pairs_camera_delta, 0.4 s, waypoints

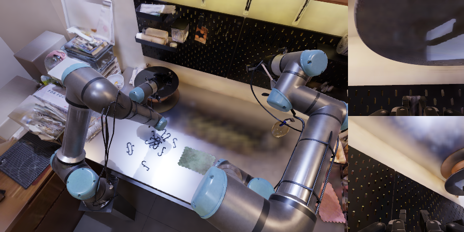R 340 -218 850, -23 -21 95, -95 25 -17, 23. L -26 -248 1174, 54 -49 68, -82 -47 32, 16. Camera 1038, 0 -56 -83

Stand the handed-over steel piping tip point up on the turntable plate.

R: position x=+0 y=+0 z=+0 rotation rx=+0.1 ry=+0.0 rz=+0.0 grip=+1 | L: position x=-131 y=+19 z=+40 rotation rx=+0.1 ry=-6.8 rz=-10.0 grip=-16
